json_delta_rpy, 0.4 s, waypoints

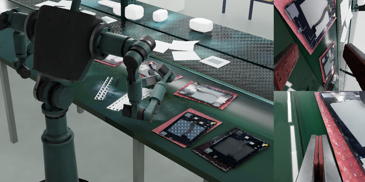R 636 -161 16, 46 77 -44, 86 -51 0, 0. L 683 270 128, 67 -46 -58, 47 -34 81, 50. Base. Head 0 62. Camera -1296 -1281 1126, 75 46 -47, 52 -85 0

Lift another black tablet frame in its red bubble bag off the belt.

{"right": {"position": {"x": -0.2, "y": -0.1, "z": -3.9}, "rotation": {"roll": 0.0, "pitch": 0.1, "yaw": -0.1}}, "left": {"position": {"x": 0.0, "y": -0.1, "z": 0.0}}, "head": {"pan": 0.0, "tilt": 0.1}}
